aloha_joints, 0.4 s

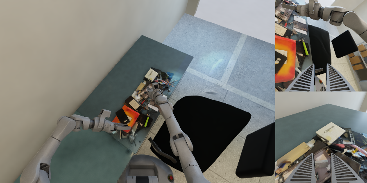R joints -5 1 -23 -35 16 -26 0, 827 -78 39, 77 18 -61, 23 -97 0, 44. L joints 31 71 24 -108 -89 60 -31, 425 99 185, 10 -83 -55, -53 -52 67, 31. Camera 73 11 1279, 50 2 -87, 1 -100 -1
[0.544, 1.245, 0.422, -1.883, -1.550, 1.053, -0.539, 0.26, -0.079, 0.018, -0.397, -0.605, 0.278, -0.455, -0.007, 0.37]

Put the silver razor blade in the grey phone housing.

[0.544, 1.245, 0.422, -1.883, -1.550, 1.053, -0.539, 0.26, -0.257, -0.079, -0.354, -1.164, 0.314, -0.815, -0.076, 0.75]
